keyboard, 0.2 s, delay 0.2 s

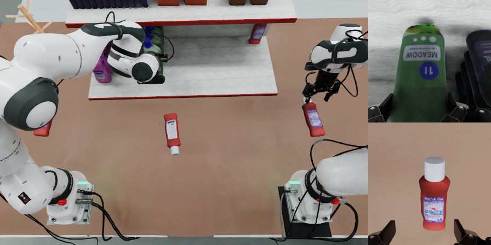R 619 935 468, 6 89 -45, 99 -1 10, 89. L -151 878 692, -2 69 73, -100 -1 -3, 80. Camera 1044, 0 93 36, 100 0 0

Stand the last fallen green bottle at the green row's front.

R> d1 f6 s4 L> x39
